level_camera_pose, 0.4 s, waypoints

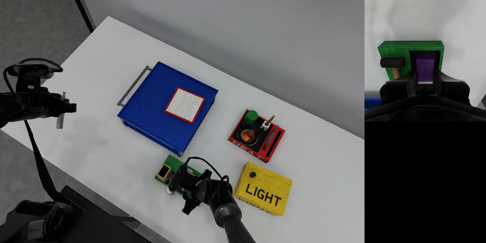R 31 797 95, -22 96 14, -52 0 -85, 27. L -307 535 283, 10 86 51, -99 3 14, 7. Camera 835, 0 92 39, 100 0 0
R508699274478596514448500415027 L423634321510586551401503514007

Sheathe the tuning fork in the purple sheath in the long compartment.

R509693274475596513444497418000 L428637320515584553401509514000
